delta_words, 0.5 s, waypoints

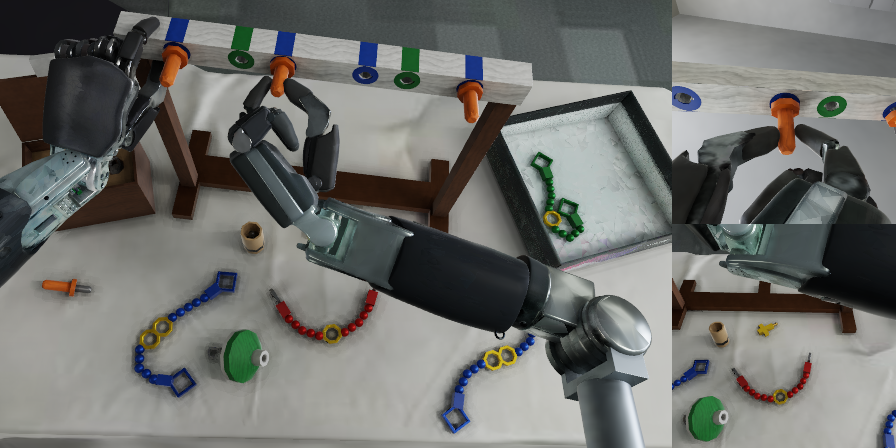R -26 420 336, 1 -34 94, -99 11 5, 13, tips 9 22 126, 9 68 143, -2 35 87, -18 32 83, -36 29 82. L -155 424 386, 43 0 90, 0 -100 0, 32, tips -7 7 126, -5 70 144, 4 34 85, 21 31 80, 37 31 78. Camera 757, 6 91 41, 100 -7 0

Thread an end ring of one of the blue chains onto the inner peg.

R up 4 near 27 open 15t500498500i500504501l500500500 L left 11 down 2 near 25 tipaway 0 open 18t500498500i499505500m500500500l500500500
